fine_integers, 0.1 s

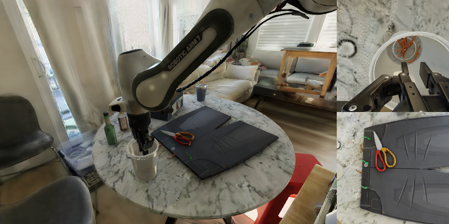R 552 309 119, 1 -1 -100, -100 2 -1, 24. Camera 112 516 515, 72 -53 -45, -61 -79 -3
55209,30894,11934,22033,-22388,170,2422

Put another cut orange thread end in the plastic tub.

55238,29291,16466,22156,-22169,70,2433
